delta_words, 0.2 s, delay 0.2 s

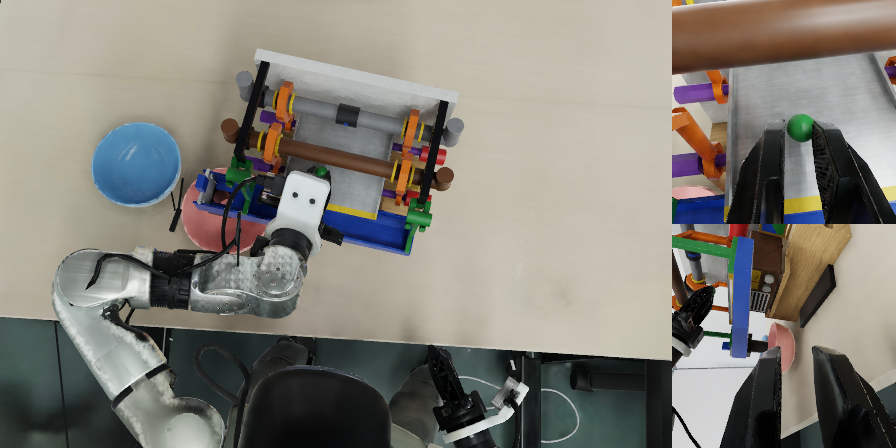R 127 838 48, -35 12 93, 24 97 -3, 17. L -20 746 261, 28 37 89, 95 6 -32, 15. Camera 940, 0 97 26, 100 0 0

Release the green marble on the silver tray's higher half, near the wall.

R right 0 open 1 L right 4 down 7 away 18 tipnear 2 ccw 5 tipright 3 close 15
